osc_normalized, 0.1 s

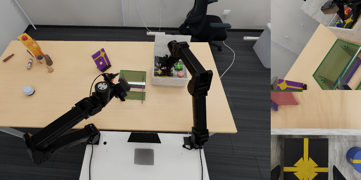R 447 -109 103, 1 43 -90, 100 -4 -1, 60. L 256 130 266, 86 -44 -25, -48 -54 -69, 70. Camera -189 31 905, 51 3 -86, 4 -100 -2

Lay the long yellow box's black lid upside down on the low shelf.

[0.000, 0.000, 0.000, 0.002, -0.005, 0.004, -0.22, -0.011, -0.027, 0.021, 0.025, -0.049, -0.037, -0.58]
